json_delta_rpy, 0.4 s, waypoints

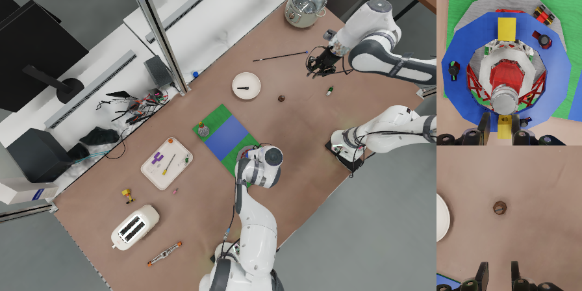R 439 -460 348, -1 15 -99, -91 -41 -5, 25. L 312 -43 157, 2 -16 -99, 98 18 -1, 22. Camera 409 205 1181, 10 -9 -99, -68 -74 0

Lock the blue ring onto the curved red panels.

{"right": {"position": {"x": 0.1, "y": 0.0, "z": -0.2}, "rotation": {"roll": 0.0, "pitch": 0.0, "yaw": 0.2}}, "left": {"position": {"x": 5.0, "y": 1.7, "z": 2.7}, "rotation": {"roll": -0.4, "pitch": -0.8, "yaw": -8.1}, "grip": 0.17}}
